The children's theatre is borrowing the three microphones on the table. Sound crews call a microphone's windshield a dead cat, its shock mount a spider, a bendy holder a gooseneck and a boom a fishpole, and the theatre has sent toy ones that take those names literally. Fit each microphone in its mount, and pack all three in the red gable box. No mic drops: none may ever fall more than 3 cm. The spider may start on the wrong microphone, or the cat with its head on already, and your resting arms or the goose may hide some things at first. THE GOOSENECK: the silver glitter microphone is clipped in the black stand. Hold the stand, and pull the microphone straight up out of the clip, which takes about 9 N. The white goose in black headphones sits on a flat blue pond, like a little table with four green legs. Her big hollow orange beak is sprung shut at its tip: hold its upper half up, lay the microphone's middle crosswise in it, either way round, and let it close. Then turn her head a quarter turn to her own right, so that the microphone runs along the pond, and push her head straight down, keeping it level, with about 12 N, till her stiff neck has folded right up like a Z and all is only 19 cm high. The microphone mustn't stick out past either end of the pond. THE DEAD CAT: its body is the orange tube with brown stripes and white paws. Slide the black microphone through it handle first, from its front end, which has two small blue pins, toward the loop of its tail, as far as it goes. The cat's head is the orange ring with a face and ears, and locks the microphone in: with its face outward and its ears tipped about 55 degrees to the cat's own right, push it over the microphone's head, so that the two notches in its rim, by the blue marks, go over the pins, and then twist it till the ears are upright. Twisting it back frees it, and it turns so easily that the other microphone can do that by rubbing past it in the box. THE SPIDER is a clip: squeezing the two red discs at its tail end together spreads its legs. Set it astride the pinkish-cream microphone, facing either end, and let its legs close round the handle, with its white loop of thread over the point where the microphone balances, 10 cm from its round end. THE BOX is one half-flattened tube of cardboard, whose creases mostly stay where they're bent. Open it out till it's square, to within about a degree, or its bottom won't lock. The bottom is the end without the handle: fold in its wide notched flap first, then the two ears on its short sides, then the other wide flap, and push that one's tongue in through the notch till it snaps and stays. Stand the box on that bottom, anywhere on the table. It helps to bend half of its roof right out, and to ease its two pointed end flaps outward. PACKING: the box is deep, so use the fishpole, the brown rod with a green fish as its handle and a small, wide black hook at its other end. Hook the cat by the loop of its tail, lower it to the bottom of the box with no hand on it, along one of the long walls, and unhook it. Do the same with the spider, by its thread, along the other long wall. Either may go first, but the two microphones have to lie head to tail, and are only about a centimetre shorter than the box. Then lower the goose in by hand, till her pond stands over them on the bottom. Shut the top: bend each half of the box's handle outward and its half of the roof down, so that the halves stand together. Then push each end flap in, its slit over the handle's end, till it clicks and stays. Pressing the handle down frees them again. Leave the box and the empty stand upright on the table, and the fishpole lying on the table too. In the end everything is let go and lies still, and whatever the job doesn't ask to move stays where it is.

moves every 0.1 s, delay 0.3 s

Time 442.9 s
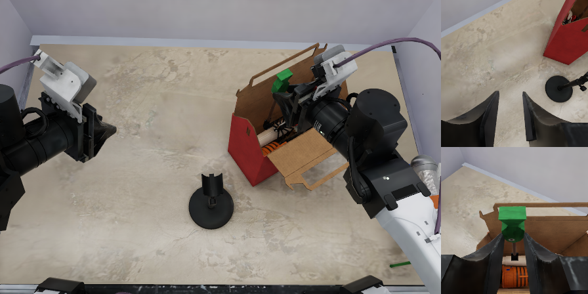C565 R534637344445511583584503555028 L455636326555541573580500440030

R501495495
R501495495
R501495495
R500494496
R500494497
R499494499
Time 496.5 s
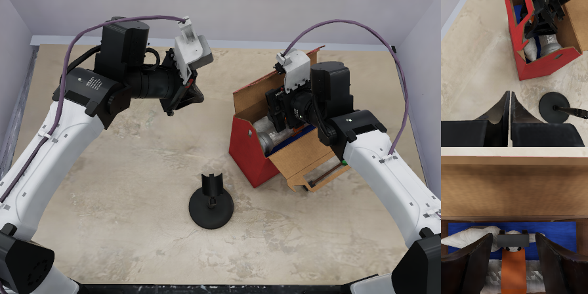C565 R541675356458559569585498553061 L498649347584545530535498406000

R502489505504501501500
R506485496502500500500
R509482486500499500500
R512469481 L506500499503497501540
R514456477 L511500498506493502540
R511458482 L511500498506493502533
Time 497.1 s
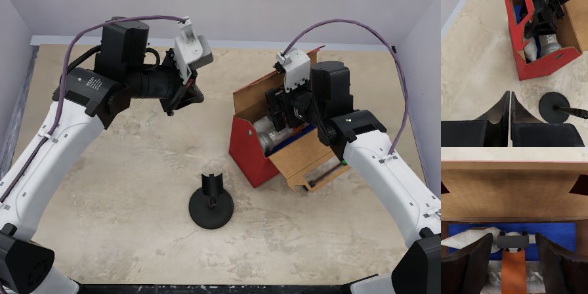C565 R541674356458559569585498553061 L498649347584545530535498406000

R511452486 L509496499507492502500
R512453487 L504489504509491501500
R513450486 L502488506510489501500
R512460487 L500490504508491501500
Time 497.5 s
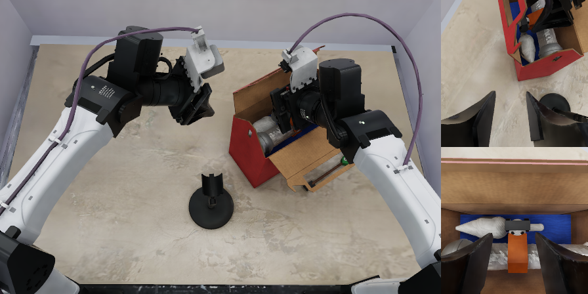C565 R542666352457559569584498554061 L502652345582547532536501407040

R513459486498499499500 L503490503508491501500
R515460485496499499500 L504491503509491501500
R515459487496499499500 L504492502508491501500
R523464496498496501500 L503492503509490501500
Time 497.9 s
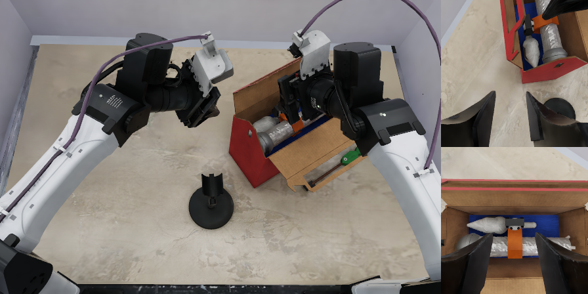C565 R543653350457558570584498554061 L504651346579547539541507409040

R530478501497493501500 L503490505509490501500
R536485505496492502500 L502490506509490502500
R539491509498489504500 L499489506508492501500
R537494509500486505500 L497489506506494500500
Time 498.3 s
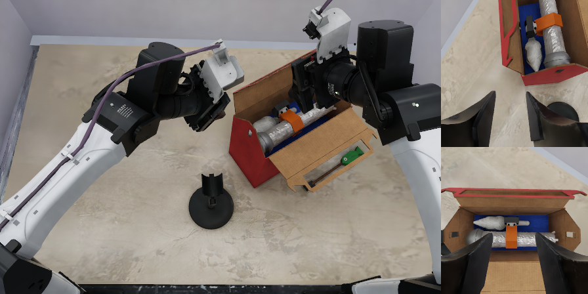C565 R546639350456555571584497555061 L507652345575548545545513412040

R537498510502484506500 L495490506505495499500
R523498505502487505500 L495490505504496498500
R520502505503486506500 L496490504503496498500
R520505505503485507500 L496491503503497498500
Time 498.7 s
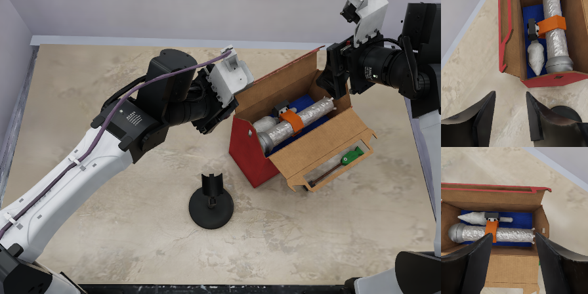C565 R560637355451555568581500558061 L509652345572548550547518414040

R528507510505485508500 L496491503503497498500
R526505508503489506500 L496491502503497498500
R524510506503489506500 L496491502503497498500
R519510505505487506500 L496491502503497498500
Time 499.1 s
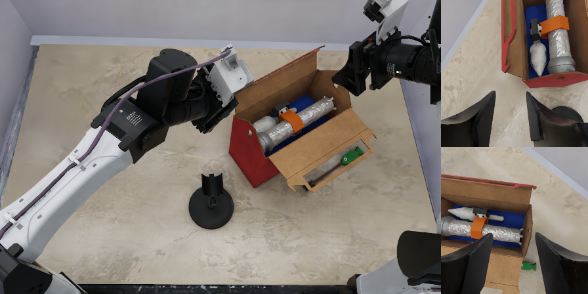C565 R568639359442551564575502566061 L508652346572548551548519415040

R521511506506487507500 L496491502503497498500
R521510504505490506500 L496491502503498498500
R517511503503492505500 L497491502502498498500
R509508500503492505500 L498491502502498498500
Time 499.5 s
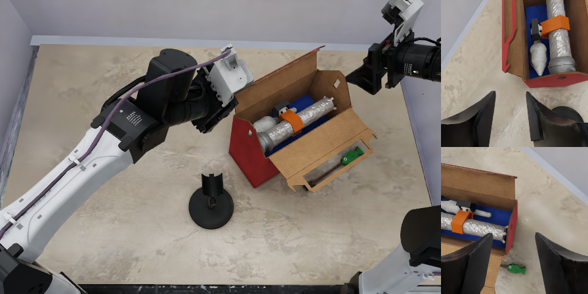C565 R577645364436547560570504571061 L508652346571548551549519415040

R505506499504493505500 L498492501502498498500
R507506498503494505500 L497492502502498498500
R508506498502496505500 L498492501502498498500
R508508498501496505500 L497492501502498498500
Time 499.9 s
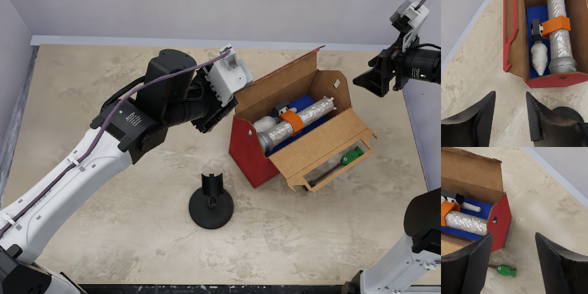C565 R583651367431545557566504575061 L508652346571547552549520415040

R506510499500496505500 L497492501502498498500
R506510498500497505500 L497493501502498498500
R506509498500497505500 L497492501502498498500
R506508497500497505500 L497492501
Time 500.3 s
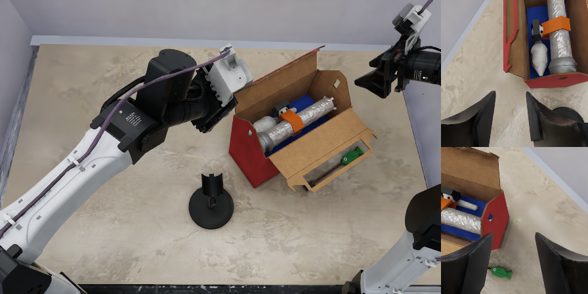C565 R584653368430543557563502577061 L508652346571547552549519415040

R506505497500498504500 L498492501
R504504497500498504500 L497492501
R503501496499498504500 L498492501
R502500495499499505500 L498492501
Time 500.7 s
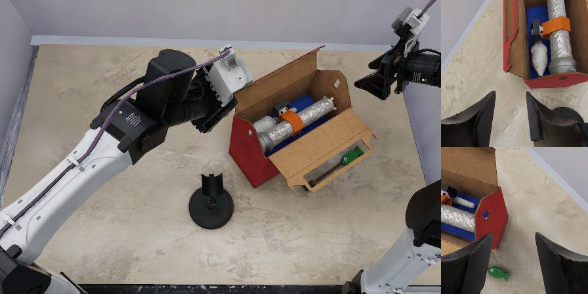C565 R585655368428542556562502578061 L508652346571547552549519415040

R502500495499499505500 L498492501
R502498494499499505500 L498492501
R502498494499499505500 L498492501
R502498494499499505500 L498492501
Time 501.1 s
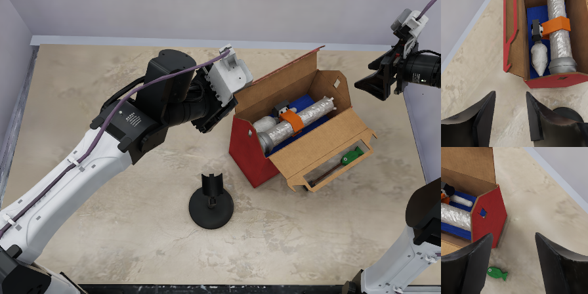C565 R586656369428542555562502579061 L508652346571547552549519415040

R502498494499499505500 L498493501
R502498494499499505500 L498495501
R502499494499499504500 L499498501
R500500495499499503500
R498501496 L499503501
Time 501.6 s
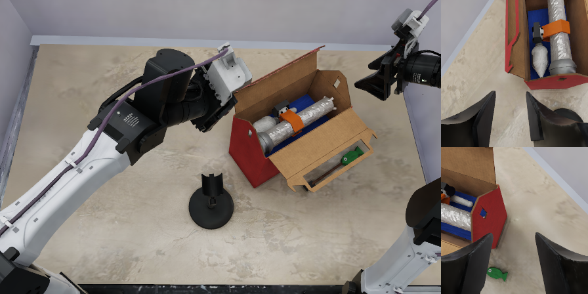C565 R586656369428541555562502579061 L508650346572545553550520416040

R497502497 L499503501
R498502498 L499503501
R498503498 L499503501
R498503498 L499503501
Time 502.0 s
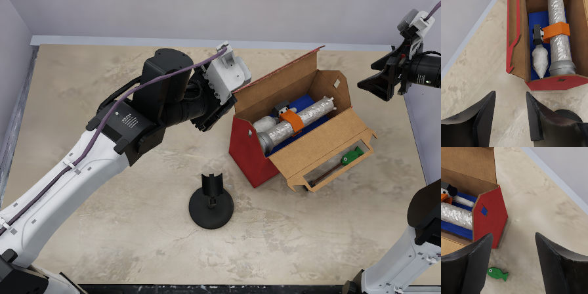C565 R587655368427539555561503579061 L508649346572544554551520416040

R498503498 L499502501
R498503498
R498503498
R498503498
R499503498
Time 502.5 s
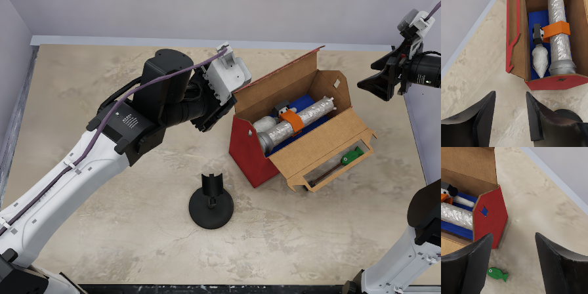C565 R587655368426539555561503579061 L508649346572545554551520416040

R499502498
R499501499
hold
hold
hold
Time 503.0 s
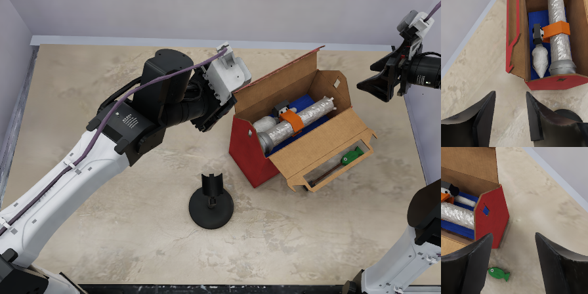C565 R587656368426539555561504579061 L508649346572545554551520416040

R500501500500500500460 L508499507503501502500
R500501500500500500460 L516498514506501503500
R499501500500500500460 L521498518506501503500
R500500500500500500478 L525500519506502503500
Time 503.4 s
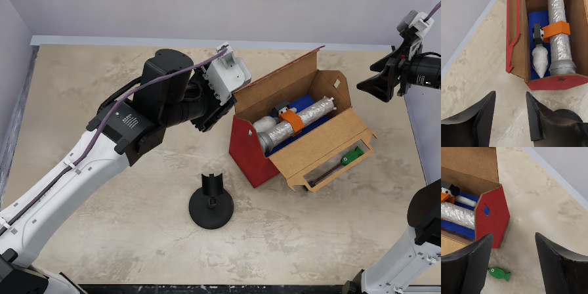C565 R586656367426540555561504579056 L508649346572545554551520416040

R500500501500500500483 L525504515503502503500
L523505512502502503500
L523502511501502503500
L522504510500502503500
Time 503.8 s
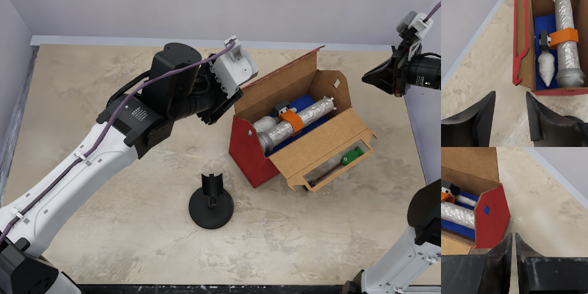C565 R586656367426540554561505579003 L511649351570544556552523418040

R500498501 L517505506499502503500
R500498501 L511508502499502503500
R500498501 L507509499499501503460
R500497501 L507507498499502503460
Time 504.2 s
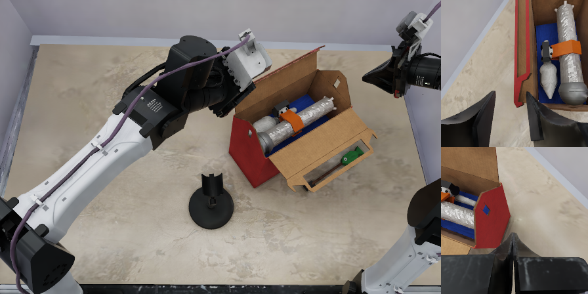C565 R586656367426540554561505579000 L516648354570543557551525418040

R500497500 L507507498499502503474
R500497501 L506507499499501503500
R500497501 L506507499
R500497501 L506507499
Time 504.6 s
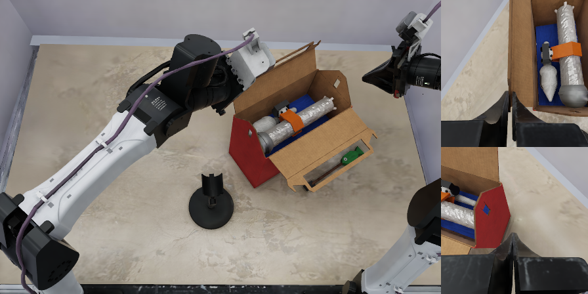C565 R586657367426540554561506579000 L517649355570543557551525418003

R500497501 L506507499
R500497501 L506507499
R500497501 L508507492
R500497501 L509507486
R500497501 L512506483501501501499
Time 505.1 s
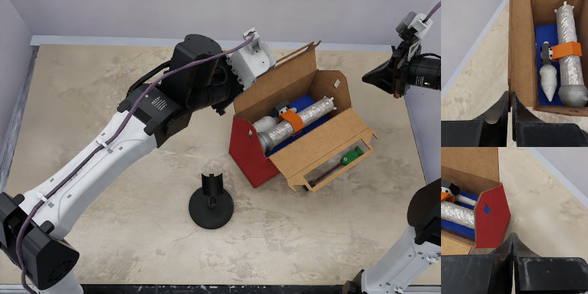C565 R586657367426540554561506579000 L517649355570544556551525418003

R500497501 L514503482502502501499
R500497501 L512504483
R500497501 L513505481502503501499
R500497501 L513507480503504501499
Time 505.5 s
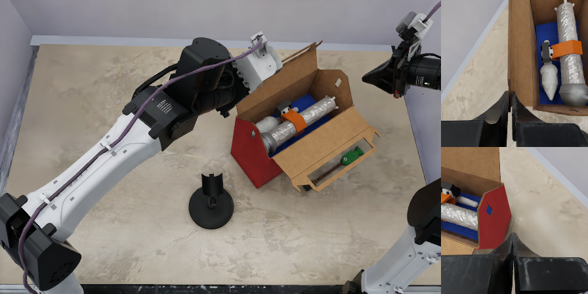C565 R586657367426540554561506579000 L519648354568544559552528419003

R500497500 L513507479504504502499
R499499500 L512508480501505501499
L511511481500505501499
L510514484500504502499
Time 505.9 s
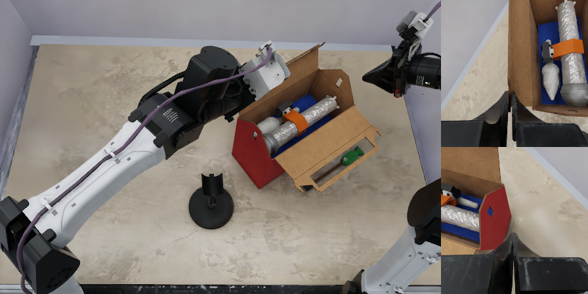C565 R586656368426540554561505579000 L520648352566543562552534422003

L509516484501504502499
L510517483501504503499
L508517486500504502499
L506517489499503502499
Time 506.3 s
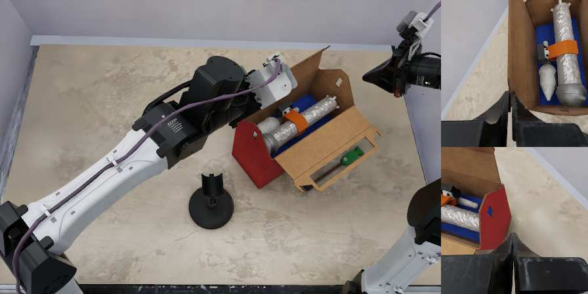C565 R587656368426540554561505579000 L522647349565542563550539423003

L504517492497503501499
L503517493497503501499
L503517493496503501499
L503517493496503501499
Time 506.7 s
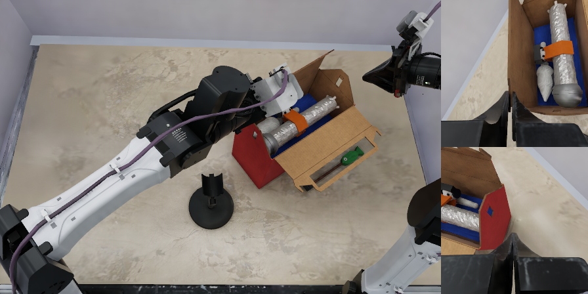C565 R587656368426540554561505579000 L523647347565540565550542424003

L503517493496503501499
L503517493496503501499
L503517493496503501499
L501517495489502498499
L499518497481501494499
L499518496475501490499
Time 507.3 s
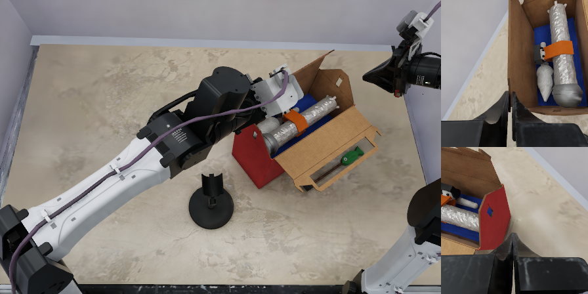C565 R587656368426540555561505579000 L524647347565540565549543424003

L499517496471501489499
L503519491478501492499
L507520486485501497499
L507521484490501500499
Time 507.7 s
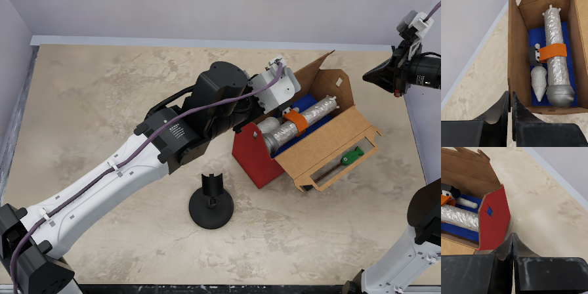C565 R587656368426540555561505579000 L524647346568541561552531420003

L506521485497501504499
L506521485502502508499
L504519486507502511499
L499515492507501510499
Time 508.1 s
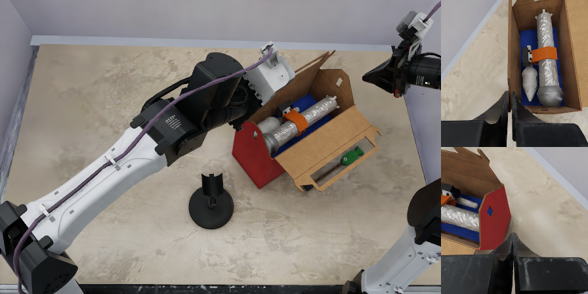C565 R587656368426540554561505579000 L525647345571543556553520418003

L496511496509500510499
L495508497511500510499
L496508496512501511499
L494507498510500509499
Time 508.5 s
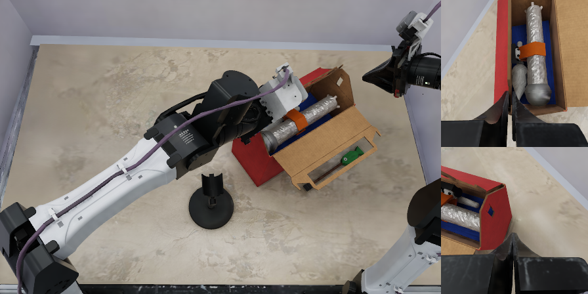C565 R587656368426540554561505579000 L529652341569545556550526418003

L493504499506500507499
L492502500504500505499
L493501500502501504499
L493501500502501503499
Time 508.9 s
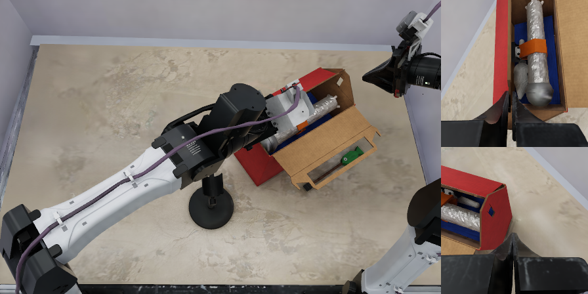C565 R587656368426540554561505579000 L530654340567544560548537420003

L493501500502501503499
L494501499502501503499
L494501498502501503499
L494501499502501503499
L493501499502501503499
L493501499502501503499
L493501499502501503499
L494501499501501503499
L494501499501501503499
L494500498
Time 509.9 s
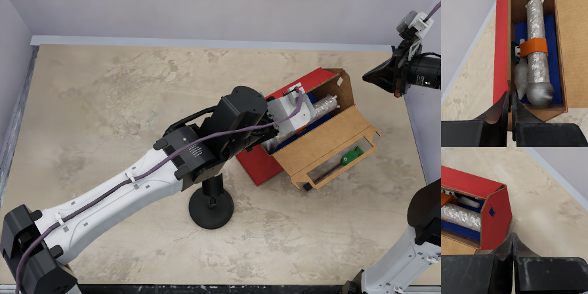C565 R587656368426540555561505579000 L530654340566544561547538421003

L494500498
L494500498
L494500498
L494501498
L494501498
L494500498
L495500498
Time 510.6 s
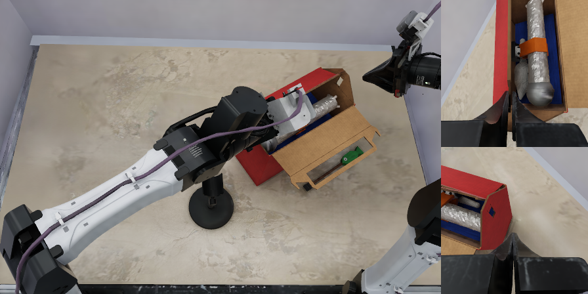C565 R587656368426540555561505579000 L530654340566544561547539421003

L495500498
L495500498
L495500498
L494499501494500498499
L494498505489500495499
L494496507485499492499
L495493509482499490499
L498497506485499492499
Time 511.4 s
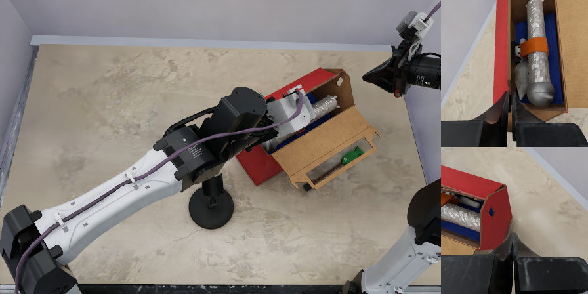C565 R587656368426540555561505579000 L529654340566544560546539421003

L502502504489499494499
L504505501492498496521
L504505501494498497521
L504505502494498497518
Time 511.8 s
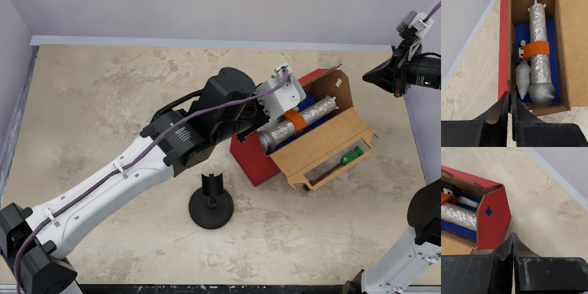C565 R587656368426540555561505579000 L527651342569546556548528417003

L506501504496499496500
L507499505497499495500
L508498505497499495500
L508497506497499495500
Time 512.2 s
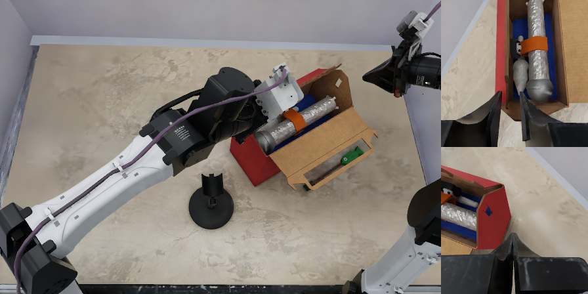C565 R587656368426540555561505579000 L526653341568549555548526416022

L497494498497499495500
L487491491498499496500
L479486486498499496500
L473479483499500495500
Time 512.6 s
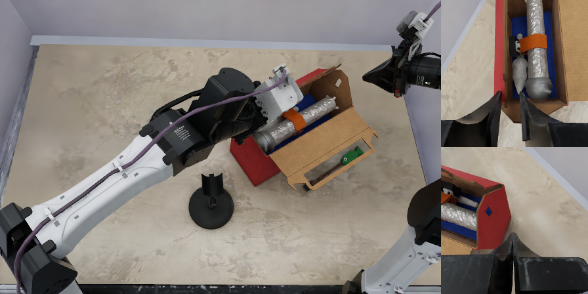C565 R587656368426540555561505579000 L526653340568550554548526416022

L479472481505502499478
L486472480510503503478
L498477483515506508487
L505483486518507512500
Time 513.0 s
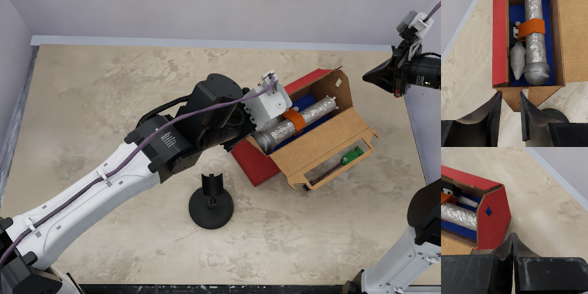C565 R587656368426540555561505579000 L519653336567552553548525416018

L509487490519507514500
L507487494520506515500
L506487496521505516500
L506487497522505516500
